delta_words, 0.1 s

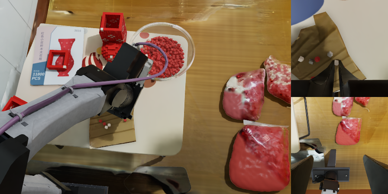R 287 413 200, 4 88 47, 100 -1 -7, 87. L -88 714 196, 12 97 22, 89 -1 -45, 7. Camera 737, -4 95 31, 100 4 0

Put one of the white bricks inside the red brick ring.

R right 0 L left 16 up 37 away 17 tipaway 3 ccw 2 tipright 1 close 6
